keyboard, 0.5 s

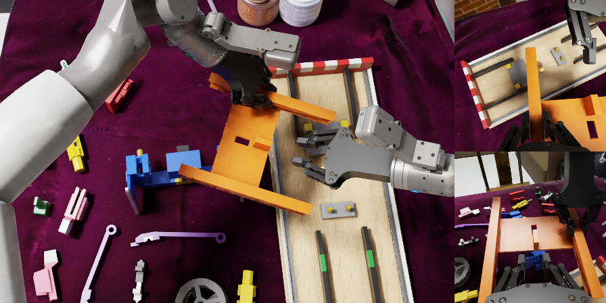R 111 851 282, -88 39 28, 29 -2 96, 24. L 65 879 386, 59 79 -17, -28 1 -96, 17. Camera 1113, 0 95 32, 100 0 0

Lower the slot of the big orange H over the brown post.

R> x1 L> d13 r3 s7 x17
